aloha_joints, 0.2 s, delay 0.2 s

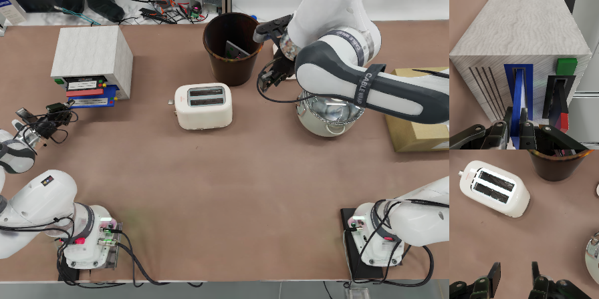R joints 27 -14 17 -121 10 120 11, 362 -120 381, 6 20 -98, 52 -85 -14, 41. L joints 48 34 -2 -138 -95 95 83, 477 650 97, 81 -58 -6, 5 -3 100, 9. Camera -94 17 1061, 35 0 -94, -1 -100 -1
[0.841, 0.585, -0.030, -2.408, -1.666, 1.654, 1.456, 0.11, 0.471, -0.238, 0.298, -2.112, 0.179, 2.093, 0.189, 0.48]

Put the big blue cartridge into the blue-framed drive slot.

[0.838, 0.616, -0.049, -2.387, -1.717, 1.649, 1.464, 0.04, 0.471, -0.238, 0.298, -2.112, 0.179, 2.093, 0.189, 0.47]
